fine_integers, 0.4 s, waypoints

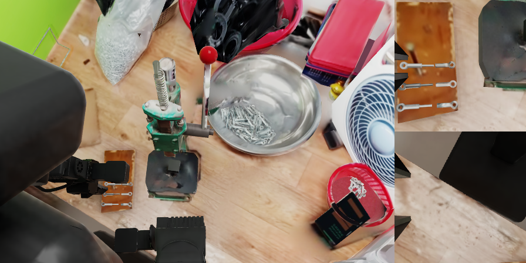R 152 -120 65, 2 0 -100, 88 48 2, 50. L 201 148 31, 21 -10 -97, -89 -43 -15, 17. Camera 58 -206 947, 38 20 -90, 46 -89 0
15232,-12048,6473,15896,26908,209,4965,20139,14754,3129,-26067,16549,-3639,1695

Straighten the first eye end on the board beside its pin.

15239,-12050,6479,15750,26857,304,4994,20108,14768,5569,-26068,16520,-3606,1686
